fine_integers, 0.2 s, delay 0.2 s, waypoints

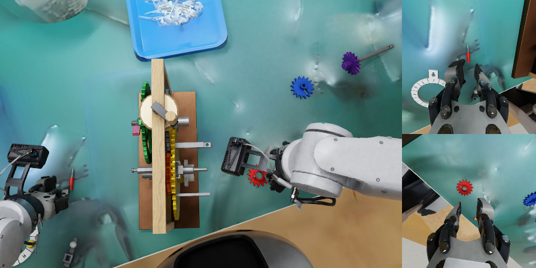R 270 -163 77, 9 13 -99, 83 -56 0, 34. L 359 279 58, 30 -26 -92, -38 -92 14, 19. Camera 233 5 946, 17 -5 -98, -30 -96 0
27013,-16309,7735,-26975,-14409,-2161,3393,35932,27899,5750,28435,-5244,5122,1884

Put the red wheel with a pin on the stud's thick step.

26412,-14867,5935,-26738,-15017,-1877,3392,35932,27899,5750,28427,-5253,5141,1949
